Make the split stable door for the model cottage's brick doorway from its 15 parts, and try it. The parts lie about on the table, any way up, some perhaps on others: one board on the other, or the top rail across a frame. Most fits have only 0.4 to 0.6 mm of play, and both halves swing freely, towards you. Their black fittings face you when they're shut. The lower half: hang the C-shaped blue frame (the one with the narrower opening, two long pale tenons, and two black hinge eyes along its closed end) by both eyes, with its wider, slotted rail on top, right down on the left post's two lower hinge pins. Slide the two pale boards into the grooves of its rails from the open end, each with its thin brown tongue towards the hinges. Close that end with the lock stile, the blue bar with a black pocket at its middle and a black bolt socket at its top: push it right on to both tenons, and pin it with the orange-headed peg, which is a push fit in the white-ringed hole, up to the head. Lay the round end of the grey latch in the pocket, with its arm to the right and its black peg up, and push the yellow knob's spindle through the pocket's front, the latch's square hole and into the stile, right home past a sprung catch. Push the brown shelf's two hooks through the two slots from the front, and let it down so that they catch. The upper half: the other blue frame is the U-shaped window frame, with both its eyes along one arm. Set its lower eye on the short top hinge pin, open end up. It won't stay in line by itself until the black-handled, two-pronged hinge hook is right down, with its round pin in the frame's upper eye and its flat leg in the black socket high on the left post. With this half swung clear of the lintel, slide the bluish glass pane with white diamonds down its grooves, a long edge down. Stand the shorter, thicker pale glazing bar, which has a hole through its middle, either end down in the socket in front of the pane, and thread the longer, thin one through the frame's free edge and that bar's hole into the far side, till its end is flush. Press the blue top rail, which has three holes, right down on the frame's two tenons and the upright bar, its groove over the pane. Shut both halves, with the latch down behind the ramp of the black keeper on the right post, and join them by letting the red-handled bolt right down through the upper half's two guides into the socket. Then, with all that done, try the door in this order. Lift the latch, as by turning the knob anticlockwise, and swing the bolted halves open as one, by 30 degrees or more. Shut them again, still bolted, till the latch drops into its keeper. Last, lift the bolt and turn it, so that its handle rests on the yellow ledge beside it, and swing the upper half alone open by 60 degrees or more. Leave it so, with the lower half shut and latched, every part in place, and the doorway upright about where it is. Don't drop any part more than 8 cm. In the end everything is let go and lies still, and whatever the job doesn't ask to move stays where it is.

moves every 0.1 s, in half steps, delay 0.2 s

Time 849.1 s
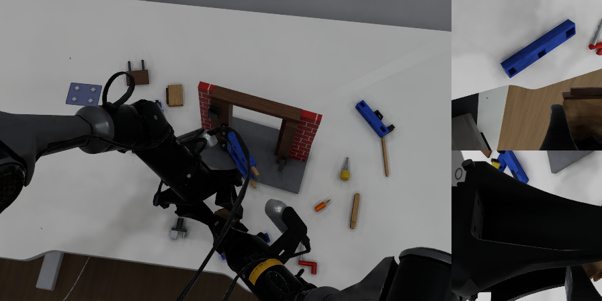C567 R497692297454558567549580465022 L496693302552579468585448510047

R507492493 L497504505
R514486484 L496504503
R514486486 L498502502
R513492492 L498502502
R508496497 L498502502
R508498499 L498502502
R508498499 L498502502
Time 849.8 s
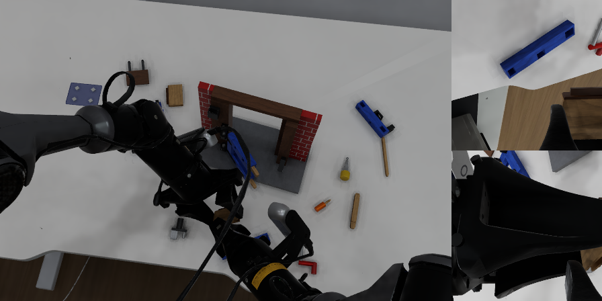C567 R497691295454558567549580465022 L497693302552579468585448510047

R508498497 L498502502
R506500497
hold
hold
hold
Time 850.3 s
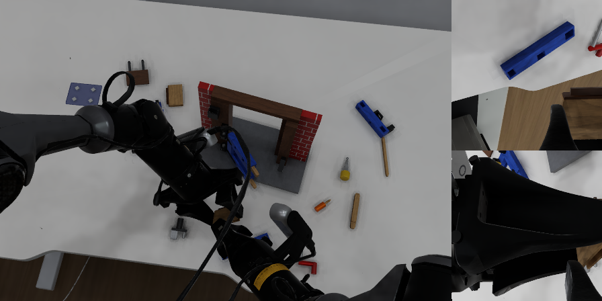C567 R498691295454558567549580465022 L496693302552579468585448510047

hold
R495504509
R490508517
R490508516
